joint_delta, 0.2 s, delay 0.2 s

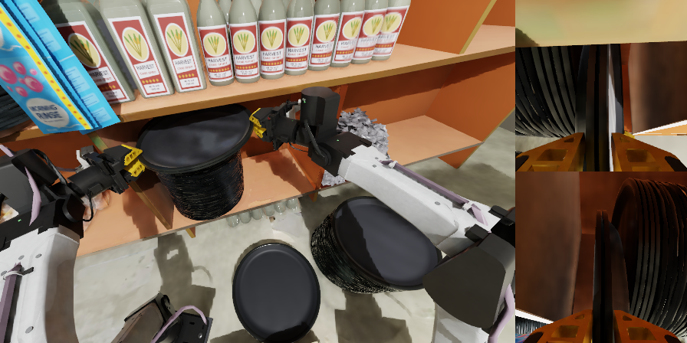R joints 38 115 115 -3 -23 83, 435 114 625, 48 87 -5, 5 -8 -100, 13. L joints 45 56 60 -15 63 -76, 289 390 607, 95 -31 -9, 6 -10 99, 16. Camera -6 18 865, 70 17 -69, 15 -98 -8

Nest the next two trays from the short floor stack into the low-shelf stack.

R511534520498493518496 L507517504521485480493
